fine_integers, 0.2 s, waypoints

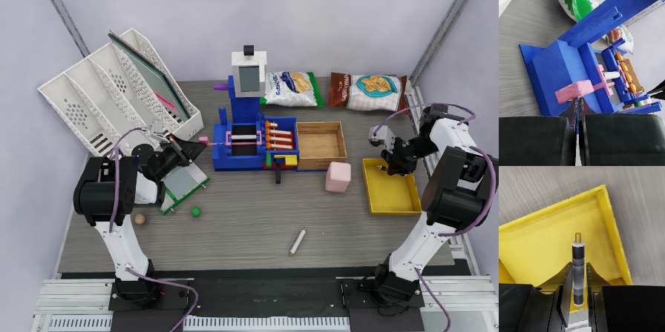R 344 -385 66, 16 41 -90, 93 -38 -1, 12. L 418 181 105, 79 -61 -8, -34 -55 76, 0. Camera -140 21 964, 49 2 -87, -1 -100 -2
34366,-38486,6629,-23532,-15805,-5381,1234,41809,18061,10536,17919,1963,12008,0

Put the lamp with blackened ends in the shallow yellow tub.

34355,-38325,6264,-23291,-15944,-5764,0,41804,18089,10538,17921,1980,12029,0
